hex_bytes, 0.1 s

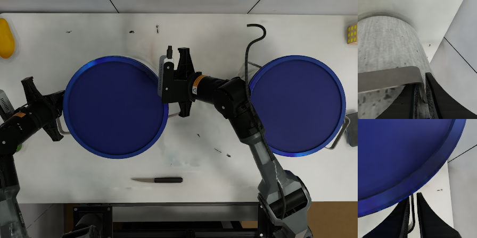R -19 860 35, -61 77 19, -1 -25 97, 9. L -282 861 -10, 32 84 44, -29 -36 89, 9. Camera 1097, 2 100 -8, 100 -2 0

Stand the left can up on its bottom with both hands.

8187F480080180A7ECC097FA8038037FB80180EC04
